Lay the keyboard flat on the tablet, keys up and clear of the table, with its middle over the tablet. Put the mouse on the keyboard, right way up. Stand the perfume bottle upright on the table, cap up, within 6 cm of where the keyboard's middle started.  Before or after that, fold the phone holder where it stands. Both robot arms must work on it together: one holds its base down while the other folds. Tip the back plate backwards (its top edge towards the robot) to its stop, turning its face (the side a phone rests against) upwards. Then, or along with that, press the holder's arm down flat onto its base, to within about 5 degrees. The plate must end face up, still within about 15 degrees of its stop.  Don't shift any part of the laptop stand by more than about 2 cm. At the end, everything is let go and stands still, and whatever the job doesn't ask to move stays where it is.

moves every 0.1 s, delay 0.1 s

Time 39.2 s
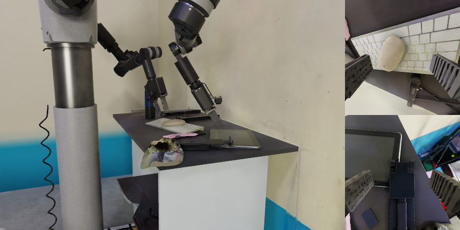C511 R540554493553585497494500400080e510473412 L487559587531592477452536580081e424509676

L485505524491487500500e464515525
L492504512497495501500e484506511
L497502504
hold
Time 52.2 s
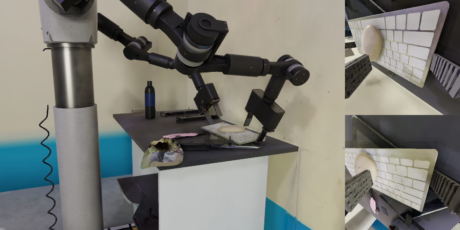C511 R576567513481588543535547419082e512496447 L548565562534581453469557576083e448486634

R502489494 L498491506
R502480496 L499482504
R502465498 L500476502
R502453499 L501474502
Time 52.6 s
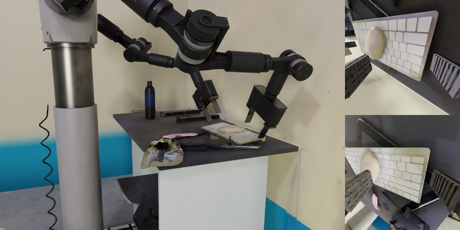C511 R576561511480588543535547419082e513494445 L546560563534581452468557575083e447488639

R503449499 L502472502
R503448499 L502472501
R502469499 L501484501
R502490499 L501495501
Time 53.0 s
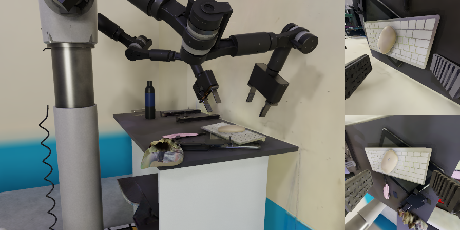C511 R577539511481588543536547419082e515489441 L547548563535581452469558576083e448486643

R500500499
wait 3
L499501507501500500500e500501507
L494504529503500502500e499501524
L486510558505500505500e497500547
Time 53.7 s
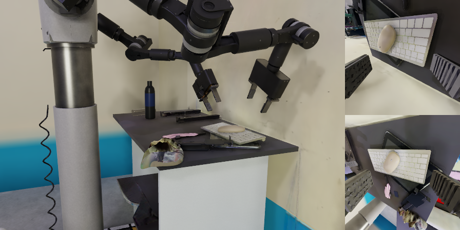C511 R577540511481588543535547419082e516488441 L546550566533582453468556576083e448486647

L476514584507500508500e494497568
L459518604509500512500e487492583
L439521618511500517500e479485593
L418520625511500521500e469478597
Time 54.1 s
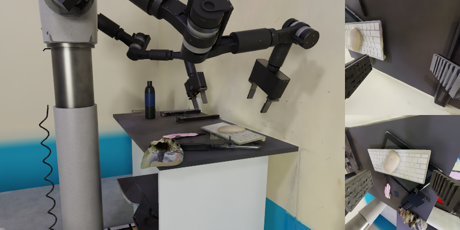C511 R577540511481588543535547419082e516488441 L531555599519590461461543581083e444484674

L401515622511499523500e460472595
L388510615510498525500e453469587
L386502600508497526500e450469574
L396494580506496524500e453471558
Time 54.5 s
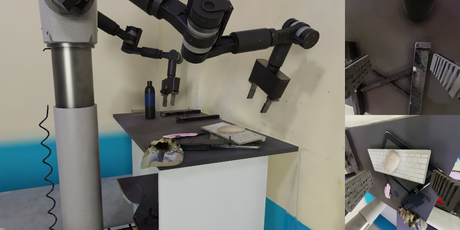C511 R577540511481588543535547419082e516488441 L488560645485595473450516585083e429474709

L417491556504497518500e461476542
L449493534502498511500e474485525
L480497514501499504500e489494510
L497499503
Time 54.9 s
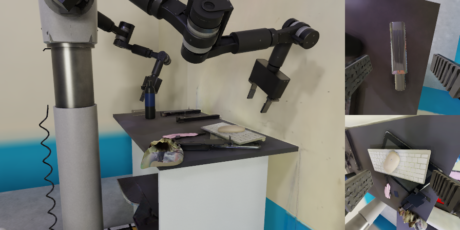C511 R577540511481588543535547419082e516488441 L458558665464591477445500583082e415466725

hold
hold
hold
L499502495500498500490
L497505489500497500490
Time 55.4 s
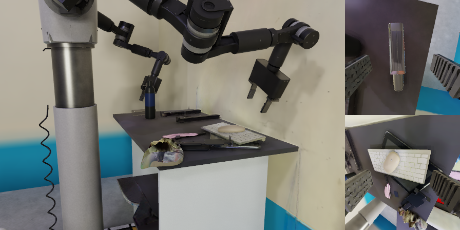C511 R577540511481588543535547419082e516488441 L458558665465591477444499583080e415466725

L496505489499497500488e494517498
L498509493499499500490e493522497
L499514497499500500495
L499515499
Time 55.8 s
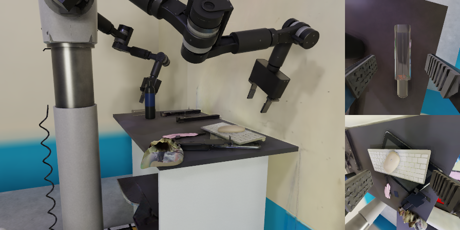C511 R577540511481588543535547419082e516488441 L458560661466591475442500581067e413471724

L499514499
L499514499e496517495
L499515500e495519494
L499516498
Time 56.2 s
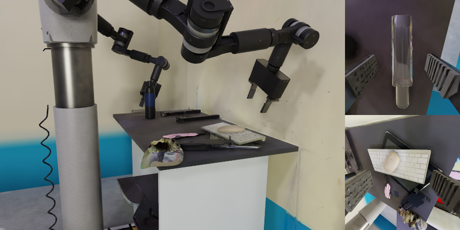C511 R577540511481588543535547419082e516488441 L458566661466591476442500582067e413476722

L499515499
L500513499
L499513499
L499507499500500500460
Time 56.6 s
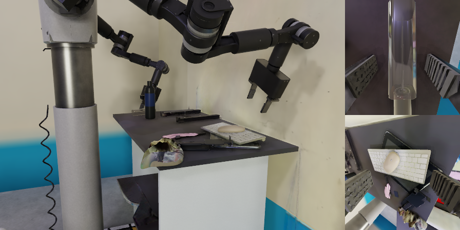C511 R577540511481588543535547419082e516488441 L457572661466591475442500581067e412480721

L499502500500500500460
L500500500500500500468
L500500500500500500485
L500500500500500500485
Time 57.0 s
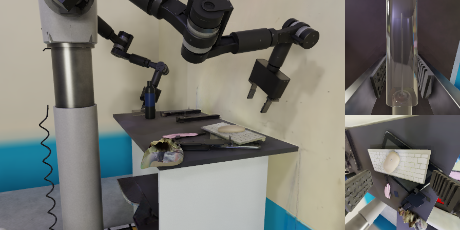C511 R577540511481588543535547419082e516488441 L457573661466591475442500581034e412480721

L500500500500500500485
L500491500
L500482500
L501473501e497494505
L501466501e496493506
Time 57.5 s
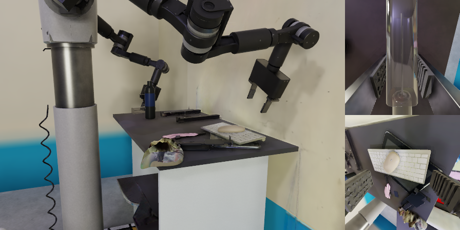C511 R577540511481588543535547419082e516488441 L457569661465591475442500582034e412478722

L512459500505499494490
L523454500511498487490
L530450499513499485490
L532450499512499485490e513486497
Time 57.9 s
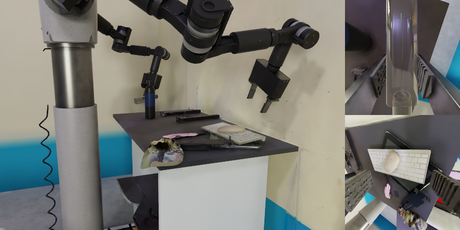C511 R577540511481588543535547419082e516488441 L463552661476596484440498580034e413472724

L535451498512499485490e516493492
L535453495511499486490
L536453495511500486490
L538452496511500486490e524489484
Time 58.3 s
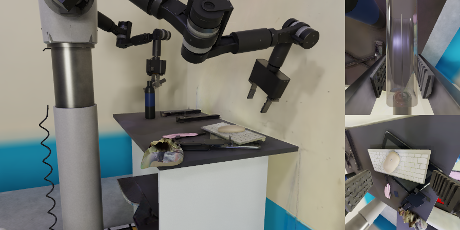C511 R577540511481588543535547419082e516488441 L478530661499600504437496578034e421465720

L538453496511499486490e525495480
L537455493510499486490
L537455494511499487490
L539454495511499487490e526489475
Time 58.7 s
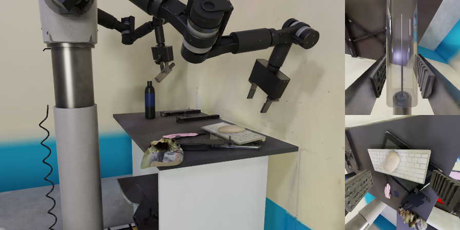C511 R577540511481588543535547419082e516488441 L492513661516597519435496576034e430460714

L523472496506500492490e515500483
L506493494
hold
hold
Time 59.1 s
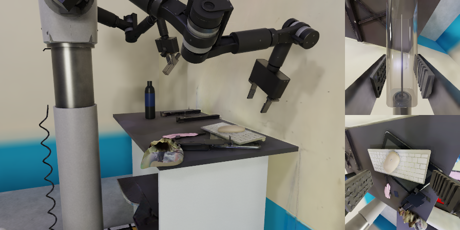C511 R577540511481588543535547419082e516488441 L500504659525593527434496575034e435458709

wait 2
L502502499e500501499
L508509497502501497490e501503498
L516519493503503493490e502507495
L522528488504505490490e503511493
L527533483506507488490e504513490
L529537477507510486490e505515487
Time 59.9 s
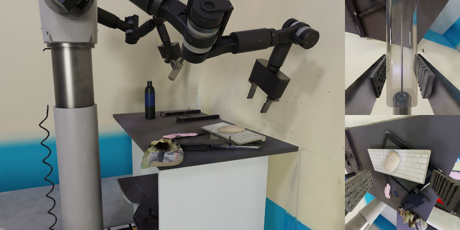C511 R577540511481588543535547419082e516488441 L508512656538588530438500578034e436461707

L530538468507514484490e505518486
L528538460506518483490e505519485
L522537449506522483490e504519484
L514536440506525484490e504520482
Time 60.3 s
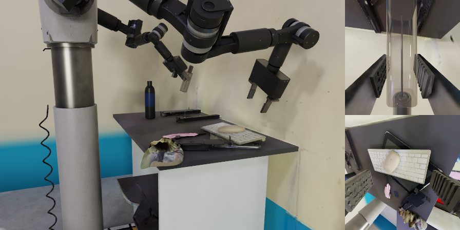C511 R577540511481588543535547419082e516488441 L522527642565571526458506590034e438468701

L504534429504528485490e504519482
L493532424503530486490e503518483
L481530421503532488490e503517483
L471529422503531490490e502516484
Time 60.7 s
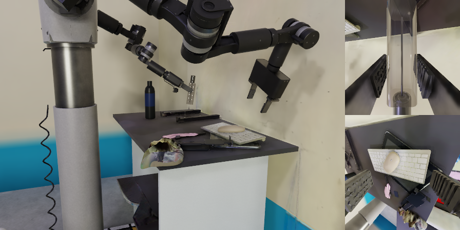C511 R577540511481588543535547419082e516488441 L522541608586551492507505600034e440476693

L463527428502529492490e502514484
L459524436501527494490e502512487
L461520449501522496490e501509490
L469515463501516498490e501507492
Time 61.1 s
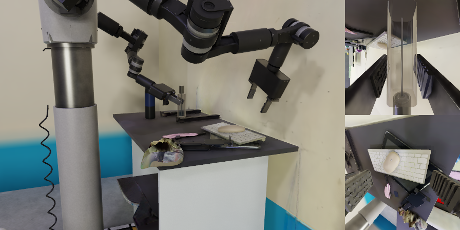C511 R577540511481588543535547419082e516488441 L509549584582543463541500591034e440480689

L480509479501510499490e501504495
L492503493500503499490e500501498
hold
hold
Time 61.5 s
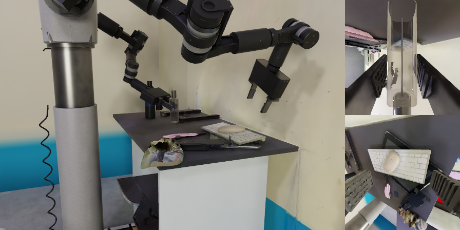C511 R577540511481588543535547419082e516488441 L502553576578542454552499586034e440482687

hold
hold
L500506500
L500512500
L500513500
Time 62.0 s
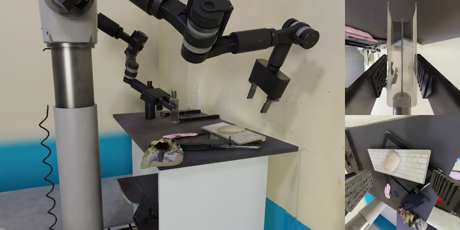C511 R577540511481588543535547419082e516488441 L502554576578542454551499586034e440483686

L500510500
L499508500e492511502
L500505500e492511503
L500504501
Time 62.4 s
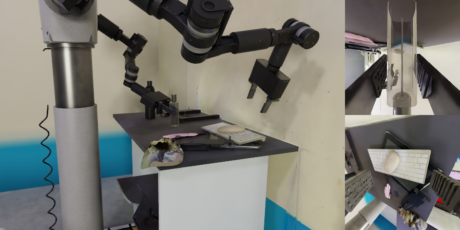C511 R577540511481588543535547419082e516488441 L502558576578542453552499586034e438487686

L499502500500500501539
L500501500500500500539
L501500500500500500526
L500500500500500500506
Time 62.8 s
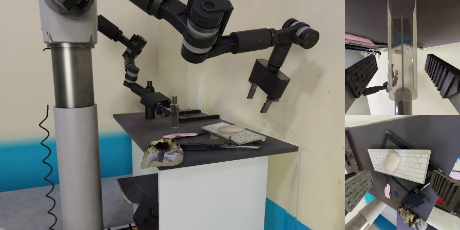C511 R577540511481588543535547419082e516488441 L502558576578542454551499586069e437488686

hold
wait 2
L486489509
L472478517
L464471523
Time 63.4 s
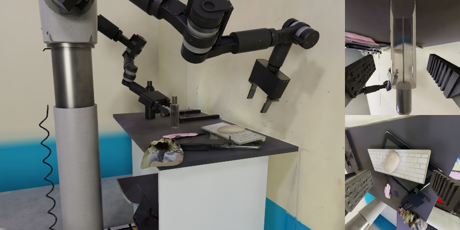C511 R577540511481588543535547419082e516488441 L498555578578542453551500586072e436487689

L462468525e484488535
L478481516e488495522
L494495506
hold
